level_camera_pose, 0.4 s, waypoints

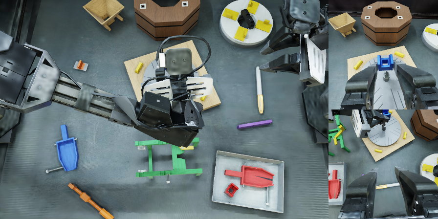R 203 514 287, -65 76 10, 15 0 99, 29. L 13 607 320, -11 45 89, 99 -1 12, 27. Camera 722, 0 94 33, 100 0 0
R551629322435576510515500599029 L503652330489545589599499512027

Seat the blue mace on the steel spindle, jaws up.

R550628322435575511516499599030 L505653329491543590599499511000
